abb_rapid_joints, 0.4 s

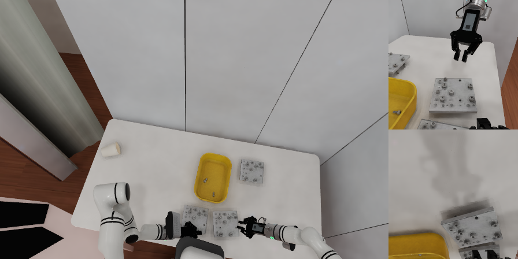R joints 9 60 45 93 127 -40 -93, 248 -190 115, 18 66 -73, -97 26 -1, 16. L joints -72 -92 40 -103 72 54 32, 198 -12 105, 14 -80 -59, -98 -17 0, 0. Camera 47 24 1359, 46 3 -89, 11 -99 2
T_ROB_R: MoveAbsJ [8.7,60.1,45.3,93.3,126.6,-39.6,-93.2], vmax, fine, tool0;
T_ROB_R: g_MoveTo 16.4;
T_ROB_L: MoveAbsJ [-72.0,-91.7,39.6,-103.1,72.1,54.5,32.3], vmax, fine, tool0;
T_ROB_L: g_MoveTo 0.0;

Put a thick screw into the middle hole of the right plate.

Stop;
